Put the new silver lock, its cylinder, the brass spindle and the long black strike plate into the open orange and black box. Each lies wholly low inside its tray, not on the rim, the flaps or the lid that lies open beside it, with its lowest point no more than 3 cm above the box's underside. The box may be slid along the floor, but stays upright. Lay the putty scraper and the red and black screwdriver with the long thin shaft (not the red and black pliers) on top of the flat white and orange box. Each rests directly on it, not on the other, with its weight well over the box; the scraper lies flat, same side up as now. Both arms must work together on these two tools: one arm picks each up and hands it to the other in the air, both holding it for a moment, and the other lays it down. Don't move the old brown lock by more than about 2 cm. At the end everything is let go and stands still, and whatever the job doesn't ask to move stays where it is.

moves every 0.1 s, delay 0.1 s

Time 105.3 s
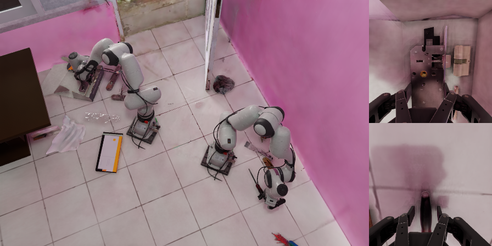C564 R639999385492598516410500456052e621898449 L307999611500600500597500477068e397915579

L502500498
L503500498
L503500498
L503500498
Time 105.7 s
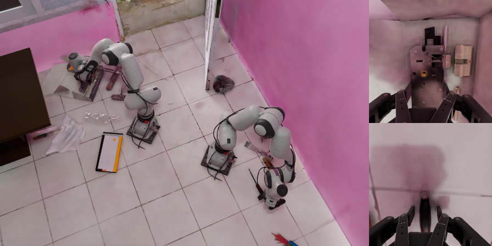C564 R640999385492598516410500456052e622898449 L306999611500600500597500478068e396915579

L502499499
L502498500
L501498500
L501498501
R500499501500500500460 L501498501500500500514
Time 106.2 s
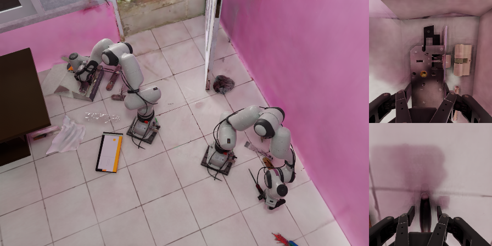C564 R640999385492598516410500456052e622898449 L307999611500600500597500478068e396915579

R500499501500500500460 L501498501500500500511
R500499501500500500460 L501497501500500500511
R500499501500500500462 L502499500500500500506
R500499501500500500472 L503503497
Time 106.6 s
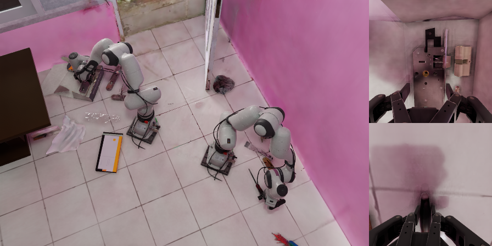C564 R640999385492598516410500456027e622898449 L306999612499600501597501478079e397914579

R500499501500500500475 L504506496
R500496501500500500475 L503491496
R500494501500500500475 L501474498
R499491501 L500459498
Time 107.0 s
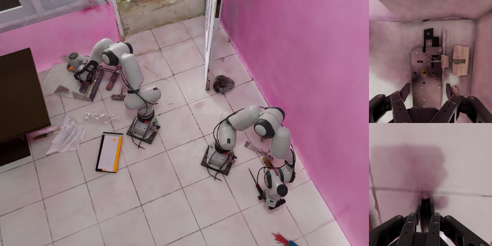C564 R640999385492598516410500456025e622898449 L307999611500600501598501478079e397913578

R498489500 L501448497
R498487500 L504444495
R497487502 L505455494498499498500
R495483502 L506457491497498498500
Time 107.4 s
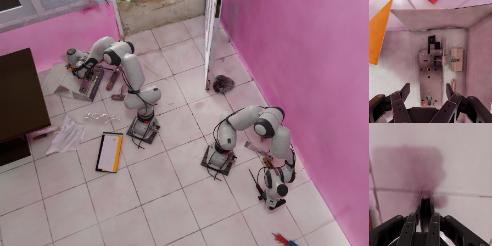C564 R640999384492599515410500456025e622898449 L306999613498600502597502476079e401908576

R492480503 L507457489497498498500
R490476504 L506454488496497498500
R490478507 L506460490497497499500
R486469507 L513461473496494499500
